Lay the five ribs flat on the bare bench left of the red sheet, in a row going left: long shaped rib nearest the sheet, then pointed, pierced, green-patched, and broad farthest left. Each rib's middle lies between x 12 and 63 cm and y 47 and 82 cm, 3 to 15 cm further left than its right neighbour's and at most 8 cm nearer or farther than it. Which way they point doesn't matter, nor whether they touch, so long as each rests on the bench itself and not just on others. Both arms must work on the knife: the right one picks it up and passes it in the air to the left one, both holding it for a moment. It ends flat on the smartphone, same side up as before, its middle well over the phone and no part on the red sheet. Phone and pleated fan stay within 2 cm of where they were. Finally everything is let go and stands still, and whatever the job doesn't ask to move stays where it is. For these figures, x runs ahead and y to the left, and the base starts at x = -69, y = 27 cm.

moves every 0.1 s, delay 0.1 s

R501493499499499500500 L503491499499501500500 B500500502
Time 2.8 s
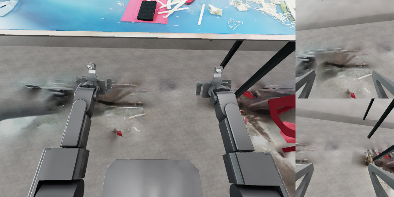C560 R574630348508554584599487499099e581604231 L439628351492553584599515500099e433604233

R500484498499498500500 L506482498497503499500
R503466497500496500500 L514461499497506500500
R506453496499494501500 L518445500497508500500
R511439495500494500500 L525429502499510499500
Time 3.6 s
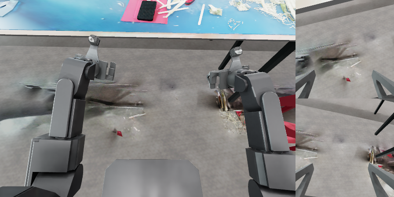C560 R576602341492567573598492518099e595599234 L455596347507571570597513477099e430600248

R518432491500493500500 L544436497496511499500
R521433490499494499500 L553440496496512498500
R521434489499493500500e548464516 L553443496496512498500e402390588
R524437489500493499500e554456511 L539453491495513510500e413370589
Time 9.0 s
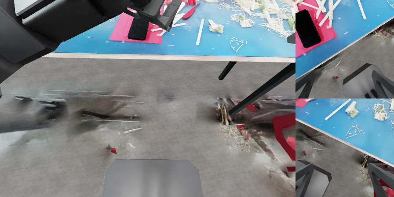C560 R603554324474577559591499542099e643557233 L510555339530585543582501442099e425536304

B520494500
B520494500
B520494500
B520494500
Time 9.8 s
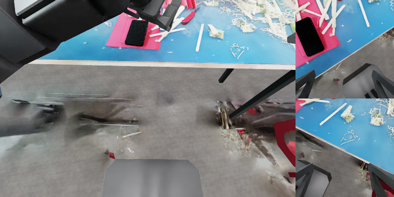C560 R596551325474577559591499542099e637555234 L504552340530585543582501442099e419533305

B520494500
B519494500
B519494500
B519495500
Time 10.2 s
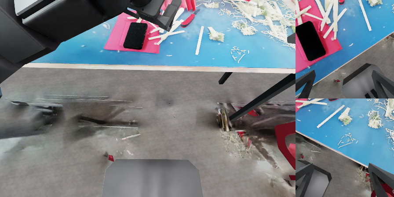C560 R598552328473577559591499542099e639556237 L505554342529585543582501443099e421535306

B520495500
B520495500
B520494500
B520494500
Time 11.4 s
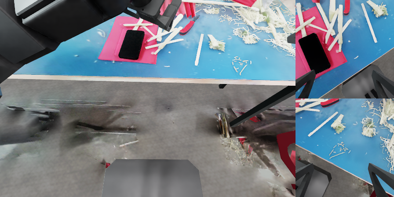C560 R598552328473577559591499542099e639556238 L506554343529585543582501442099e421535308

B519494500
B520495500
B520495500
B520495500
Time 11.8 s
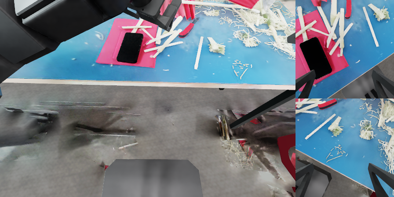C560 R596551329473577558591499543099e638555239 L503552343529585544582501443099e419533307

B520494500
B520494500
B520494500
B520494500
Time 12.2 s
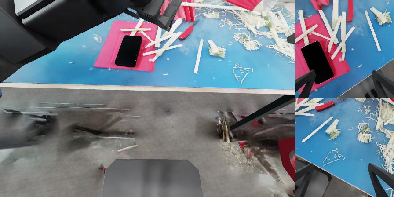C560 R597549326473577558590499543099e638552236 L504550341529585544582501443099e419531304

B520495501
B520495500
B520495500
B520495500
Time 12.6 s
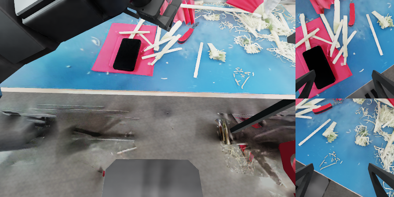C560 R599556329473577558591499543099e641560239 L506558344529585544582501443099e422538307

B519494500
B519494500
B519494500
B520494500
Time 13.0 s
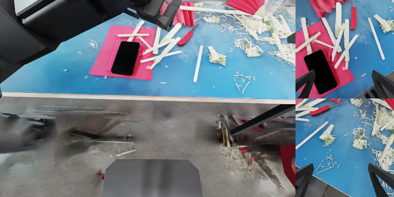C561 R596554327473577558591499542099e637558237 L503556342529585544582501443099e418537306

B520495500
B520495500
B520495500
B520494500
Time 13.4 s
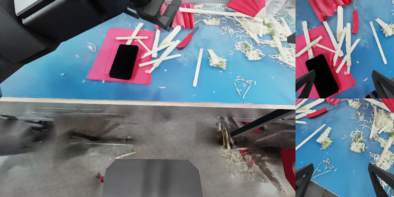C560 R598555328474577559591499541099e638558237 L505556343530585543582501442099e420537308

B520494500
B515495500
B510497500
B505498500
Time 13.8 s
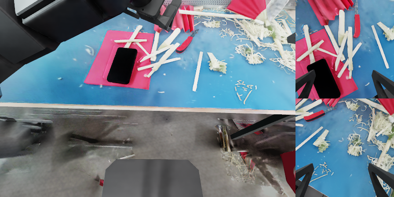C560 R596555329474577559591499542099e636558238 L503556344529585543582501442099e418537309

hold
hold
hold
L503508501500500500460
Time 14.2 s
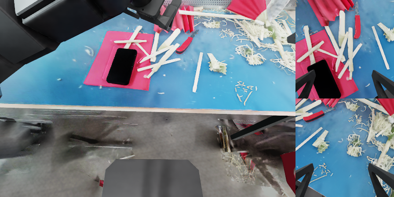C560 R596555329474577559591499542099e636558238 L503556344529585543582501442099e418537308

L506516503499500500460
L512533505496500502460e511502504
L518547507494500503473e517504506
L520551507494500505488
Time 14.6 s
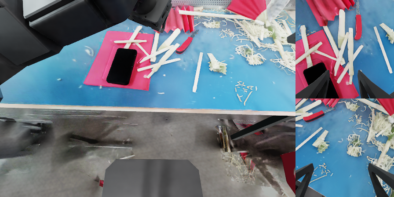C560 R596555329474577559591499542099e636558238 L506566346528587541582501443040e421539309

L520547508495499504500
L517545505494499503500
L514538504495500502500e518506504
L510524504e511498504
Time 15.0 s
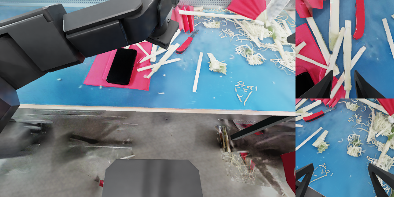C560 R596555329474577559591499542099e636558238 L513582349526590535582499443037e428542311

L505516504
L505504504
L504502500
L504501499
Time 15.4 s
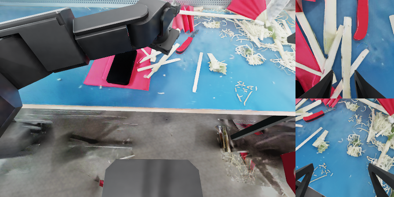C560 R596555329474577559591499542099e636558238 L513586350524591534583499444037e430543311

L504501499
L504501499
L504501499
L503501499
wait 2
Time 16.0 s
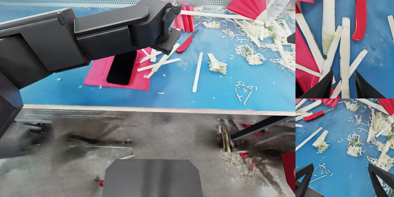C560 R596555329474577559591499542099e636558238 L514586350524591535582500443037e430543311

hold
L501507500
L502514499
L501520498
L501522497
L500516498
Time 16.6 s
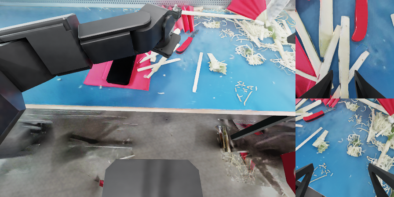C560 R596555329474577559591499542099e636558238 L515591350525590535582500443037e431545311

L500511499
L500506499
L499504499
L500503498
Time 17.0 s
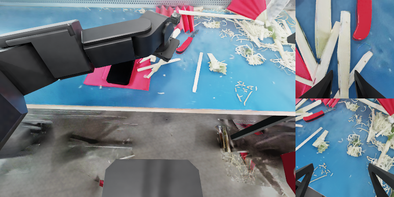C560 R596555329474577559591499542099e636558238 L515594350524590535582500443037e431547310

L500502498e500497501
L500502498e500497501
L499501498
hold
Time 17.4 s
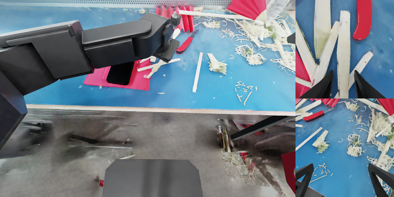C560 R596555329474577559591499542099e636558238 L515594350524590536582500443037e431547310

hold
L499501499500500500463
L499501500500500501463
L499501500500500501478
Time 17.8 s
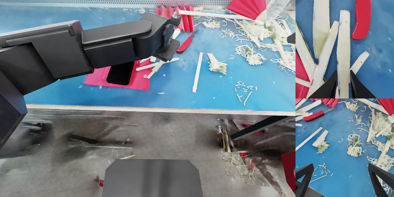C560 R596555329474577559591499542099e636558238 L515594350525590536582500443019e431547311

L500500500500500500481
L499501500500499500481
L500500500500500500481
hold
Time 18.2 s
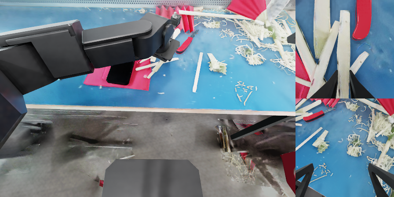C560 R596555329474577559591499542099e636558238 L515594350524590536582500443019e431546311

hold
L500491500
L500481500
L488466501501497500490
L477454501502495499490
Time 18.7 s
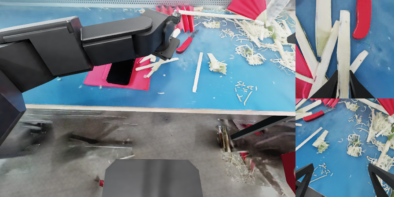C560 R596555329474577559591499542099e636558238 L514590349522591535583501444019e428543310

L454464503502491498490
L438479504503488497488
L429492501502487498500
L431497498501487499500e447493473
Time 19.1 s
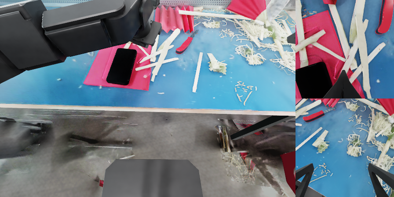C560 R596555329474577559591499542099e636558238 L491581351517590539591502458000e417538307

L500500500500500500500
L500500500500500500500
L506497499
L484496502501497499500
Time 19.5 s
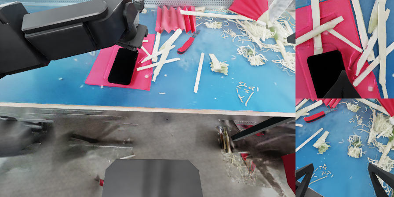C560 R596555328474577559591499541099e636558238 L486583349515591538592501461000e410537304

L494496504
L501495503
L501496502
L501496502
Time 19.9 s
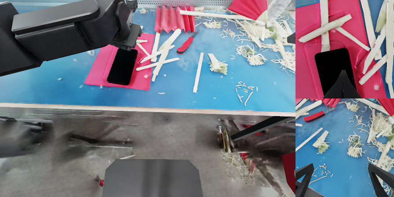C560 R596555329474577559591499542099e636558238 L483582350515591539593501463000e408537303

L501497501
hold
hold
hold
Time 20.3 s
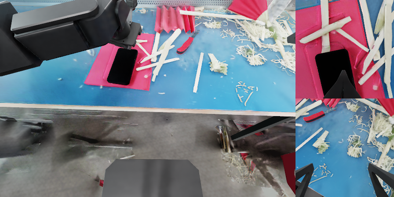C560 R596555329474577559591499542099e636558238 L483582350515591539593500463000e409537304

hold
L508500495502499503533
L517500489503500505533
L538502475503504509525
L548500470506504511506
L549501470505506511500e564469529
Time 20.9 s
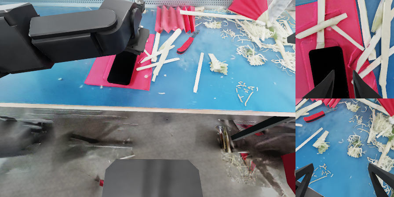C560 R596555329473577559591499542099e636558238 L493583344505589545594511468032e420534309

L540506473504505510500e561469522
L523503484504504508500
L516503489502503504500
L506502494
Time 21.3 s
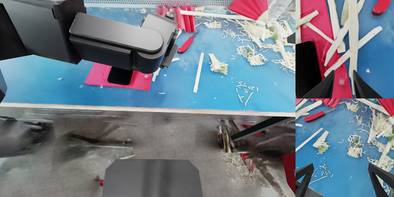C560 R596555329474577559591499542099e636558238 L505585336499588547591520464032e438527316

hold
hold
hold
L501506500500501498500
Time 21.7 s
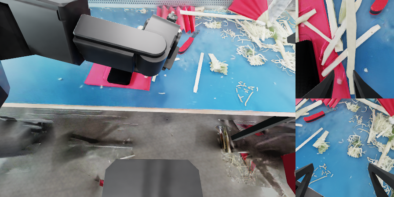C560 R596555329474577559591499542099e636558238 L505585335498588547591520465032e439528316

L501512499499501494500
L499515497497500493500
L494514497496499495500
L496504501499499497500
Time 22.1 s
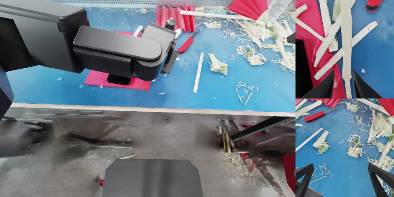C560 R596555329474577559591499542099e636558238 L506590335505589545592514462032e436534315

L498500501
hold
hold
hold
L498501500
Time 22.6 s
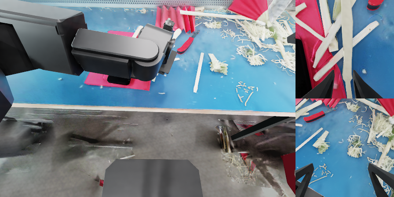C560 R596555329474577559591499542099e636558238 L506590335506589545592513463032e435535314

hold
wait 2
L502505499499500501500
L505511497498501501500
L505513498
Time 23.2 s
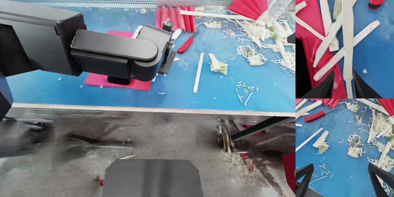C560 R596555329474577559591499542099e636558238 L505591334506589544592512462032e434536314

L503512499
L503506501
L503503500
L502502501
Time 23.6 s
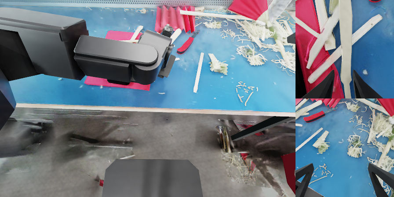C560 R596555329474577559591499542099e636558238 L506594334506590543592512462032e435538313

L503502500
L502502500
L502502500
L501502500
hold
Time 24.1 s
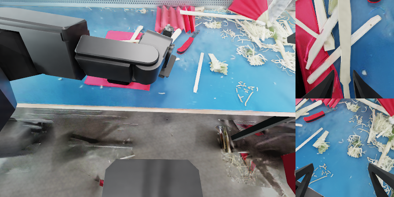C560 R596555329474577559591499542099e636558238 L506594334506590543592512462032e435538314

hold
hold
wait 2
L501501500499500500495
L502502500499500500495
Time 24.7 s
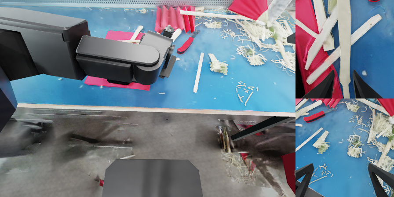C560 R596555329474577559591499542099e636558238 L506594334506590543592513462031e435538314

L502501501
hold
hold
hold
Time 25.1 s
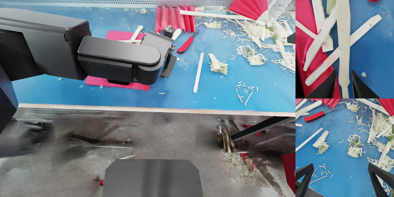C560 R596555329474577559591499542099e636558238 L506594334505590543592513462027e436539314

L500499500500500500472
L500500500500500500472
L500499500500500500483
L500500500500500500483
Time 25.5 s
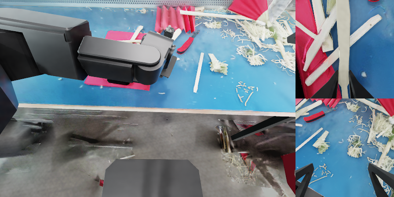C560 R596555329474577559591499542099e636558238 L507594334505590543592513462018e436538314

L500499500500500500483
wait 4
L500490500
L500482500
L491467501501499499490
L483456500501498498490
L459466501501495497490
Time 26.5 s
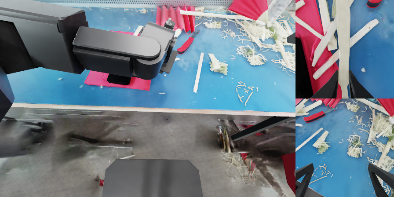C560 R596555329474577559591499542099e636558238 L504585334505590543592512463018e431532313

L439482502501492497490
L429497498499490497490e433496473
L433500495499491496490e436500468
L435498496500491496490
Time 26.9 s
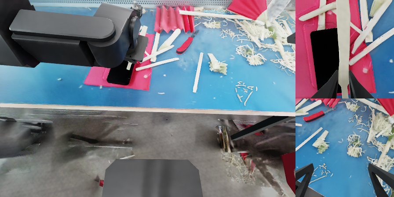C560 R596555329474577559591499542099e636558238 L479581335503590543596509475018e410527305

L433499497499490496490
L433500496499490497490
L432499497500490497490
L434500497500491497490
